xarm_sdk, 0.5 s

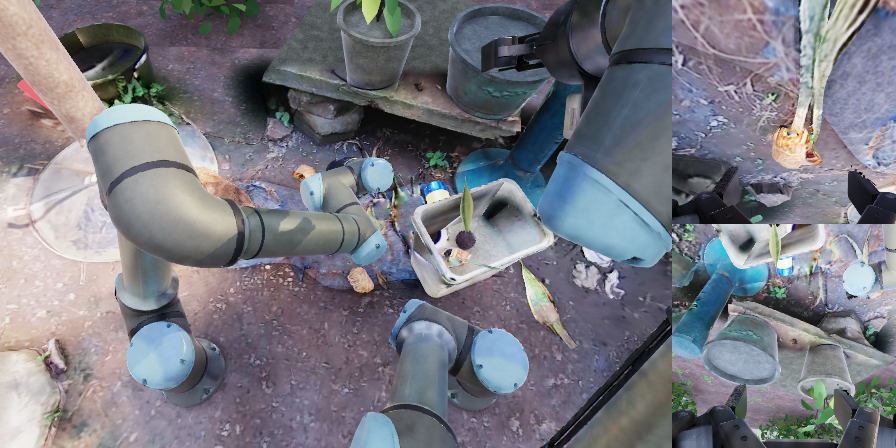R 258 -231 683, 71 -6 -70, -4 99 -13, 73. L 527 40 92, 54 43 -72, -62 78 0, 87. Camera -149 1 986, 50 -1 -87, 1 -100 2
right.set_servo_cartesian([258.3, -230.9, 682.6, -169.7, 44.5, -170.5])
right.set_gripper_position(711)
left.set_servo_cartesian([527.4, 40.1, 91.6, -179.9, 44.1, -141.4])
left.set_gripper_position(845)

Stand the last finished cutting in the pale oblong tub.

right.set_servo_cartesian([258.6, -230.9, 682.5, -169.7, 44.4, -170.6])
left.set_servo_cartesian([531.8, 44.1, 78.8, -179.6, 45.2, -140.1])
left.set_gripper_position(849)
